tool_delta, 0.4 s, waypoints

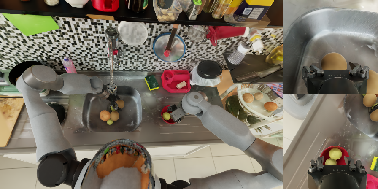R 273 883 363, -6 98 19, -56 -20 81, 61. L -36 1091 522, 53 85 0, 15 -9 -98, 90. Camera 1113, 10 87 49, 99 -11 0

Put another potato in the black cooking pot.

R500500500500500500502 L500499500501500499449
